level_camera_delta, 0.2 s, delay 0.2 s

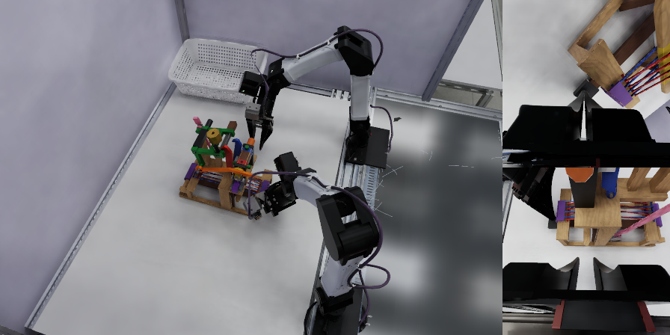R 11 970 766, -26 49 -83, -95 0 30, 25. L 70 1040 593, -42 89 18, -45 -38 81, 0. Camera 1074, -1 82 57, 100 1 0

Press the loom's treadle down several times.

R500500500500500500499 L496473511511500503500
